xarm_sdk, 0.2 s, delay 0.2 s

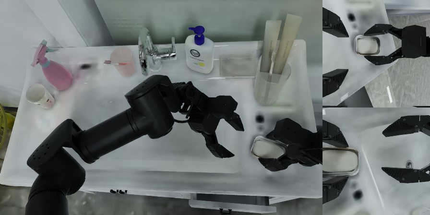R 352 -184 29, 17 43 -88, 93 -36 0, 70. L 362 -89 70, -25 -60 -76, -92 39 0, 76. Camera 148 6 869, 37 15 -92, 5 -99 -14
right.set_servo_cartesian([352.5, -183.9, 29.0, -179.9, -27.8, 68.7])
right.set_gripper_position(555)
left.set_servo_cartesian([361.9, -88.9, 69.7, -179.8, -40.5, -112.8])
left.set_gripper_position(601)

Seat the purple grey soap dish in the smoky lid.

right.set_servo_cartesian([351.1, -185.7, 36.6, -179.7, -27.8, 68.6])
right.set_gripper_position(665)
left.set_servo_cartesian([362.0, -88.9, 69.8, -179.9, -40.5, -112.8])
left.set_gripper_position(606)
